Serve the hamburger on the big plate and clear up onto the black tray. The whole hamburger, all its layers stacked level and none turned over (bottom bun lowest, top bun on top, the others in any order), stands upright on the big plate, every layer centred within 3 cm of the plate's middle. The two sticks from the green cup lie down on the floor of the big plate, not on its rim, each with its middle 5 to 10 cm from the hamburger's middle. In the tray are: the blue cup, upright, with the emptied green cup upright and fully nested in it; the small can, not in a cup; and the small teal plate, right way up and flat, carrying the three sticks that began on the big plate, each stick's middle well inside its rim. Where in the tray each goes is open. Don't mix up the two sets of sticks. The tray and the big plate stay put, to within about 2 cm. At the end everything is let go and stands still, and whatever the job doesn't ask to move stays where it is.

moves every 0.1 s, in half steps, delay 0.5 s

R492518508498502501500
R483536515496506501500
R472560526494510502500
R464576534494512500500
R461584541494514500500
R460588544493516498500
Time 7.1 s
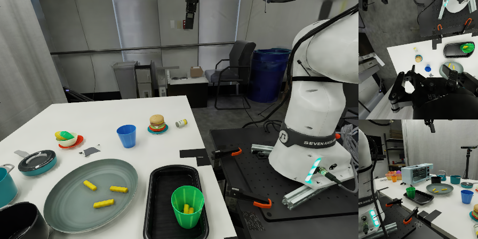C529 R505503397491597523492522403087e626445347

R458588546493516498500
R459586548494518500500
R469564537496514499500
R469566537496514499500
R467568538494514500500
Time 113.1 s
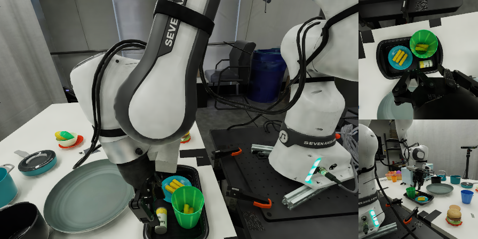C529 R483597316522597491487494401062e542443342

R513460509481548499500
R515462509480546495500
R521466509478546494500
R523468510477546490500
R529472515474544488500
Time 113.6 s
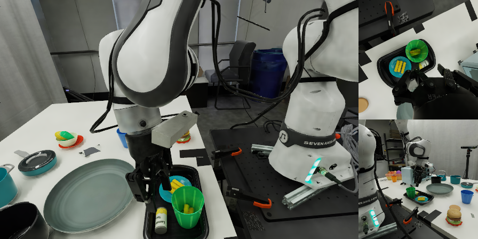C529 R485588316516595472456481412062e552438346

R530474519474544486500
R533482522473544484525
R537486523473544484525
R537494521471542483523
R537500521470542481514
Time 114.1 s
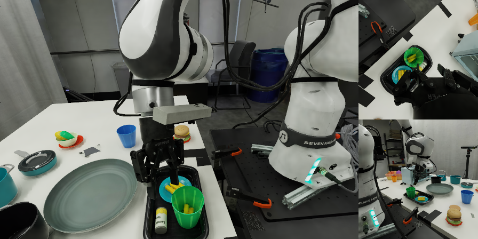C529 R488582317507589456431472433062e560435348

R532506520470540479505
R528512519469540477500
R523520515469538475500
R518530514468538473500
R512540513468536471500
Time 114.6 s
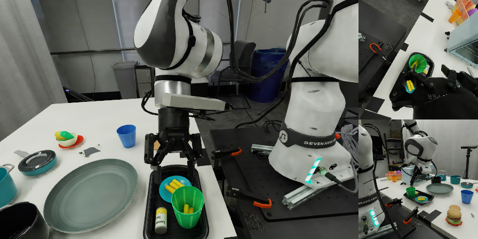C529 R494580321501580440413470460085e565434351

R510548514465534470500
R504552514467530469500
R497552513470526471500
R491550513474520474500
R489542511483514482500
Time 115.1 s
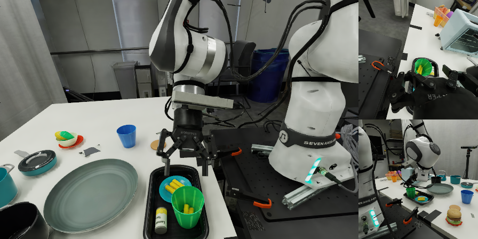C529 R500581323493567426403477488087e562435354

R489540511488510485500
R488536509491508488500
R490534509491506488500
R490536511491506488500
R493534512493506487500
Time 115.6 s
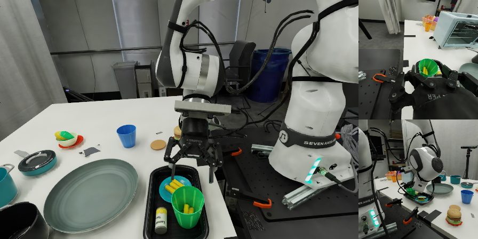C529 R503586323488553416401491508087e549439359

R493532512495506489500
R493526512496504493500
R493520512498502494500
R495516512
R495516512
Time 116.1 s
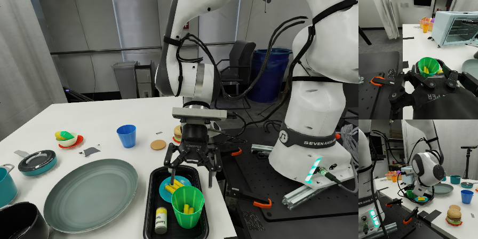C529 R502589323487549413401497513087e542443361

R496514509
R500512506
R501508502
R502504499
R503500497
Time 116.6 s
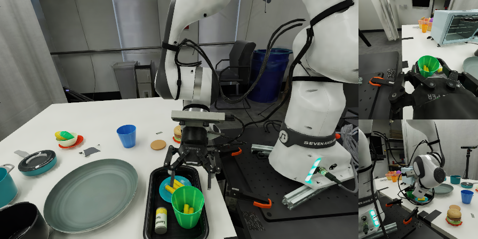C529 R502591323487548413401499514087e539445362

R503496497
R503496497
R504496499
R502496499
R502496501
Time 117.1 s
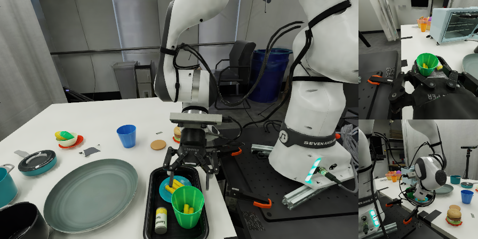C529 R501593325487547413401500515087e537447363

R501496502
R501494502
R500494500
R500496500
hold
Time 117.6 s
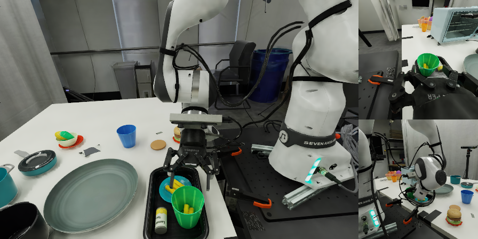C529 R501593324488547413401501514087e536447362

hold
hold
R504500499
R500500484
R496500470
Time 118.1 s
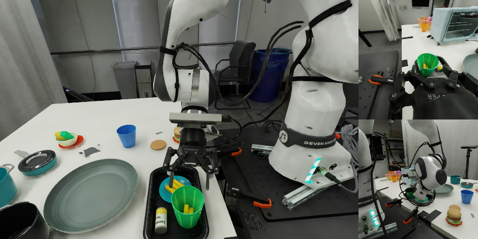C529 R501593324488548413401501514087e537447362

R494500469
R488502464
R488502464
R487504468
R489506476
R490506480
R490508480
R490508478
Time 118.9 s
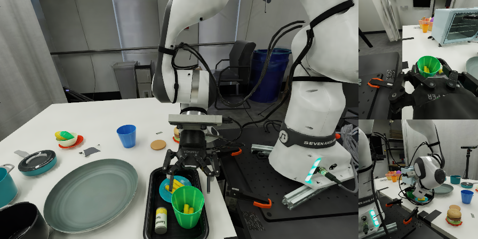C529 R501592321489547412401501513087e537447361

R492508477
R493508481
R493508487
R494508493
R493506496
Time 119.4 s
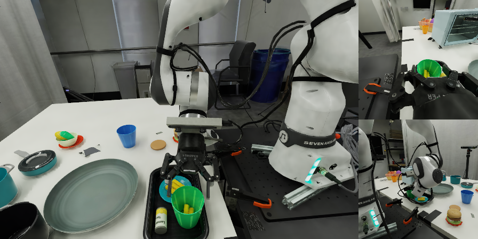C529 R500592316489546412401501513087e536447359

R493506496
R493506496
R495506497
R498504499
hold
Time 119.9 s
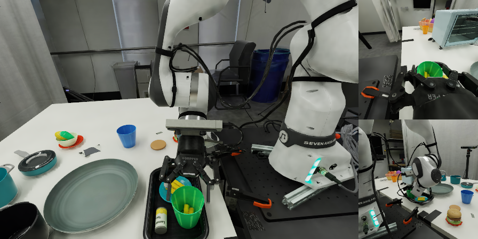C529 R500592314490546412401501512087e536447358

R500500500500500500478
R500500500498500501478
R500500500498500501481
R501500502498500501488
R501500502498500501488
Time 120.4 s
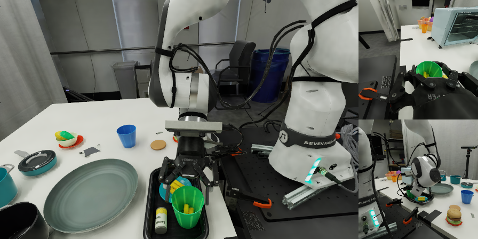C529 R499593314488548413401501514087e536446358

R501500502498500501488
hold
hold
hold
hold
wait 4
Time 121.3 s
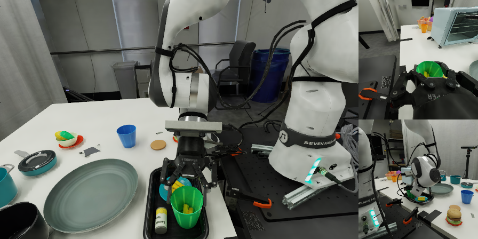C529 R499593314488548413401501515078e536446358

hold
hold
hold
hold
hold
R498480501
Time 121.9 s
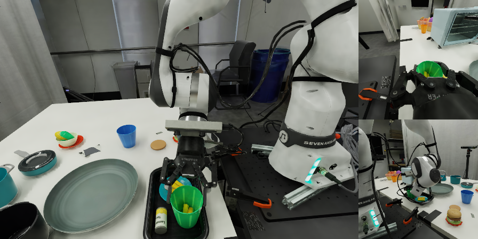C529 R499593314487547413401501515078e536446358

R498460501
R486428504506492513490
R475400507509486527490
R441396518516478545490
R414406527520472559490
R386434537524468566490
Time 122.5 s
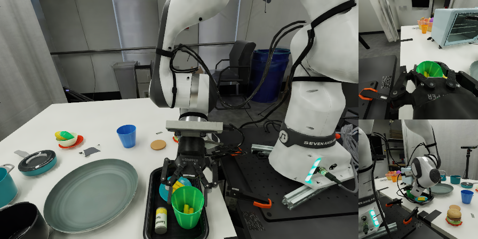C529 R500593314488547412401501514078e537446358

R366464542526464566490
R353488545526462566490
R344504545525460564490
R342520544523458562490
R340532543523456562490
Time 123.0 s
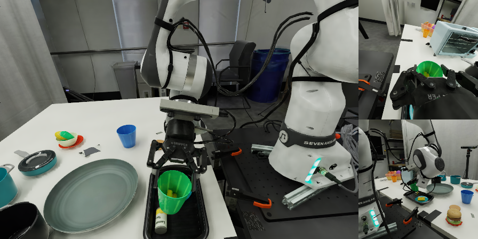C529 R491579316488549413403478500078e547440357

R351554539523454564490
R365570536525454564490
R401582524521460555490
R429584513518466545490
R455564504515470540490
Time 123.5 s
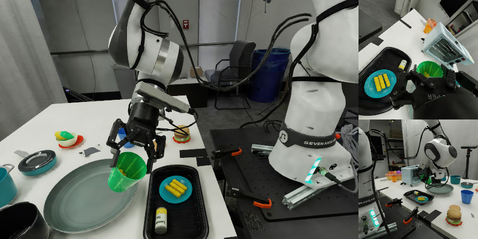C529 R466574323487555418424441473078e544442357

R469542500513470540490
R475524500511464549490
R475514500512458559490
R478512502513454565490
R480516501514450569490
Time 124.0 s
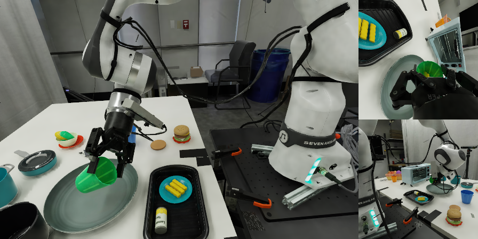C529 R448585329487560421458425449078e529452359

R482518501515450571490
R482520501515448571490
R482522501515448571490
R482524501515448571490
R482526501517448570490
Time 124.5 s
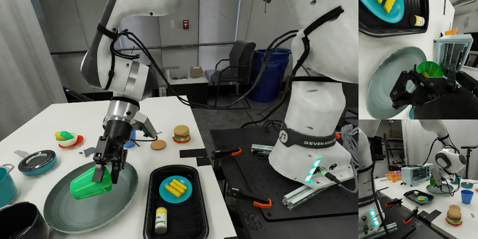C529 R447590329488560421499421439078e525456360

R482526501517448572490
R481526499515448573490
R481526499515448573490
R482526501515448571490
R480528501515448571490
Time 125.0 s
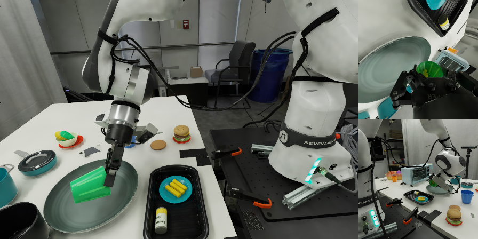C529 R447593329488560421552436443078e524458362

R480524501514456562490
R480522501512462555490
R482514501510476537490
R481508499506486521490
R481504499505494511490
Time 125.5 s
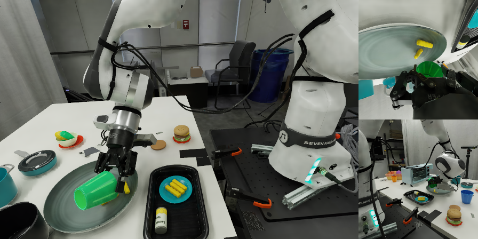C529 R447598329488560421589471464078e522460364

R481502499504498507490
R484502500505498505490
R484502500505500505490
R485502500
R491502498
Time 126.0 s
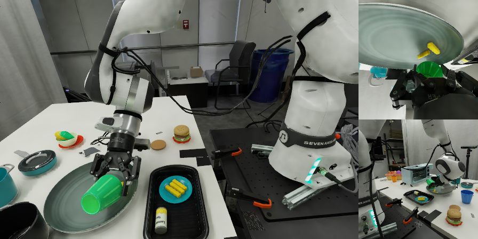C529 R447600329488560421598496482078e520462365

R496502499
hold
hold
hold
hold
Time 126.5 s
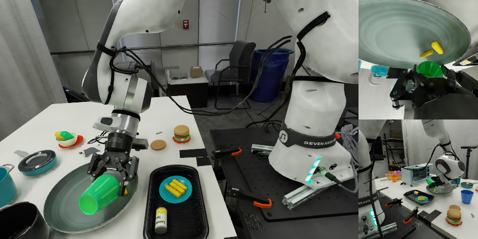C529 R445600329487561422598499482078e520462365

hold
R500494500497508490490
R500488500495514483490
R500476500493526467490
R500464500492536455490
R500452500490542445490
R504442499488546441490
R508438498488546439490
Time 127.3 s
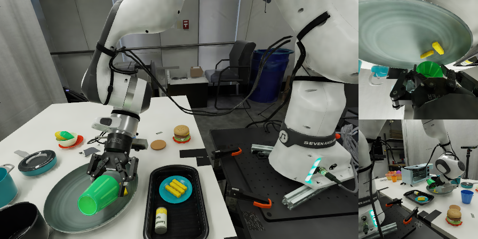C529 R445601329486561422598498481078e520462365

R514436498488546439490
R520438499487546437490
R525440500489544437490
R527448501490538445490
R527454501492532453490
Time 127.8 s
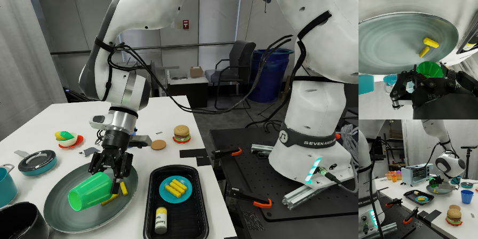C529 R442597329485561423587471460078e521461364

R527458516491528457490
R527462532491526457490
R524458560487534450490
R519454580484542440490
R514450593481546435490
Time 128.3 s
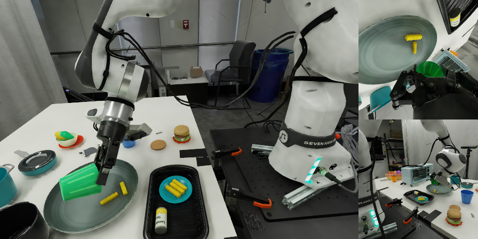C529 R441590329484561423558442442078e524457363

R510446599478548431490
R508446599477548429490
R505450598477548428490
R505452596479548427490
R502456595478546425490
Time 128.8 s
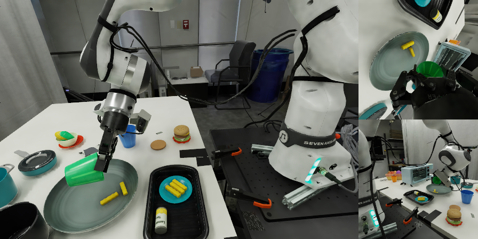C529 R442586337485561422526427437078e527455364

R502460595478546425490
R500464595476544424490
R501466597476544424490
R501466597476544424490
R501466599477542421490
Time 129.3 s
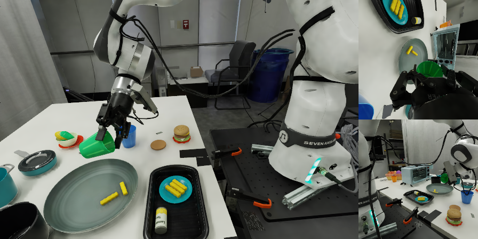C529 R442578356484558420475419447078e528455370

R501466597477542421490
R501466597477540421490
R500468595475540422490
R500484585475538420490
R502500576477538419490
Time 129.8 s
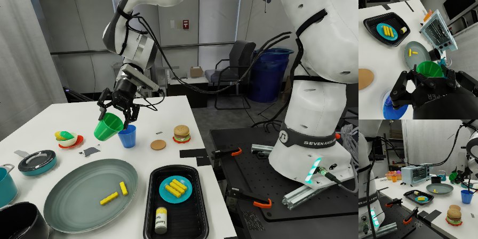C529 R441571374483554418430435472078e527458376

R503520551480530431490
R504534532483524443490
R504526514487514460490
R503510505489506476490
R503494503492502486490
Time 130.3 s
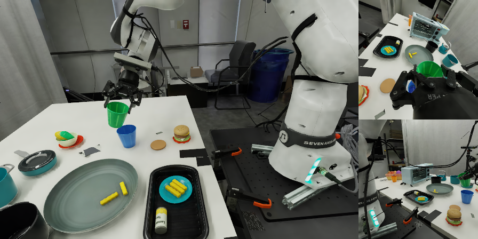C529 R440566392483550415404471502078e525464383

R501484504493502489490
R503480503494502491490
R505480503494502491490
R505486505496502493490
R503492503
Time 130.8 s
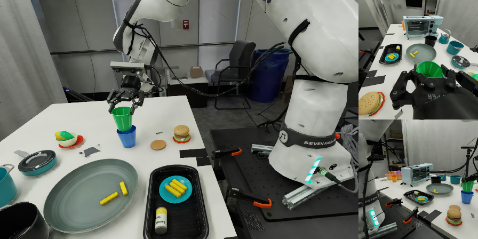C529 R440573396485549414401496515078e522472388

hold
hold
hold
hold
hold
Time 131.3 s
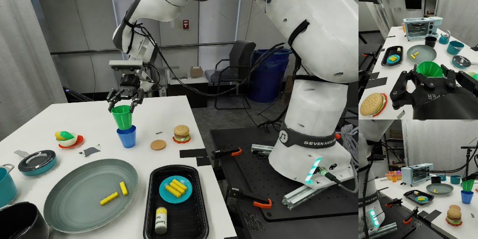C529 R440571397486548413401500516078e522472388

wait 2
R500516500
R501530502
R501550502
R499564502
R495554503
R493552504
R489544505502500506490
R489540505502500508490
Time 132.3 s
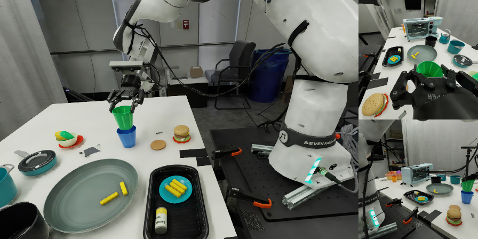C529 R441572397487547413401502516078e521473388

R489530505502502508490
R489528505502502508490
R489524505502502508490
R488522503502502506490
R488522503502502506490
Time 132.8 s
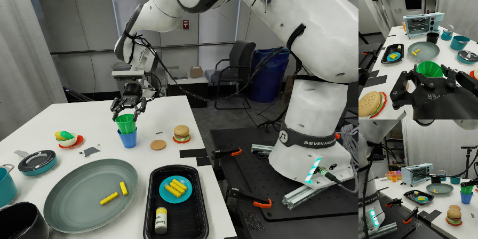C529 R442581397488547412401504516078e519478389

R488524503502502506490
R488526503502502508490
R490520503502502508490
R490514503502502508490
R492512502502502506490
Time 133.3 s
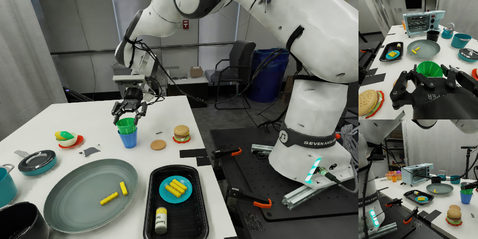C529 R442585397488547412401504516078e518481390

R492512502502502506490
R490512503502502506490
R493512504
R495510503
R497510503
